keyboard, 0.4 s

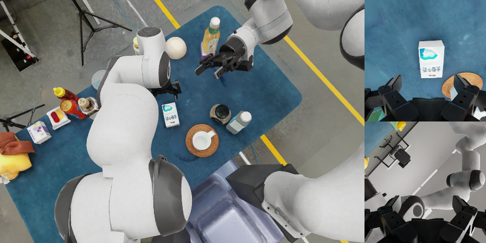R 78 624 291, -70 -15 -70, 58 -69 -43, 85. L -74 843 274, 7 94 -33, 98 -1 18, 85. Camera 985, 0 98 21, 100 0 0

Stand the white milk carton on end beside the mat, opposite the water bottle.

L> d2 f12 s1 q1
